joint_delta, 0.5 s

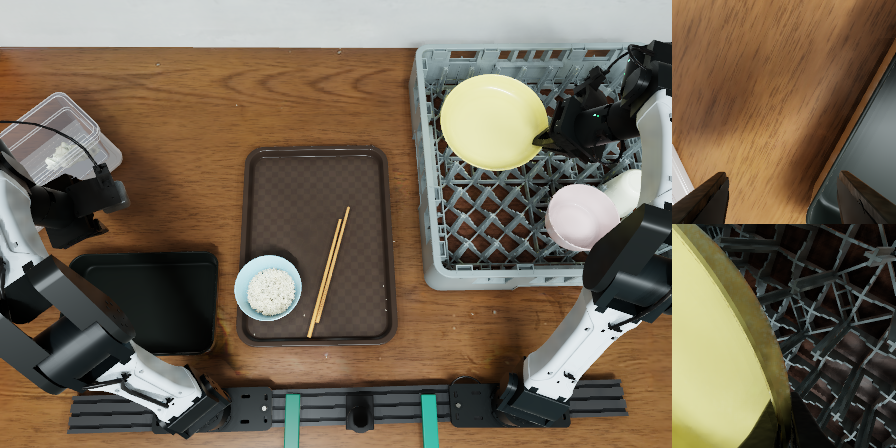R joints -19 120 111 -75 -30 5, 430 -318 174, 27 44 -86, -32 -80 -51, 5. L joints 38 107 89 -68 15 104, 311 449 135, 22 -15 -96, -90 -42 -14, 46. Camera 9 46 907, 35 -1 -94, -1 -100 0

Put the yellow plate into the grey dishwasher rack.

R377557568513492522495 L345418302490699526499
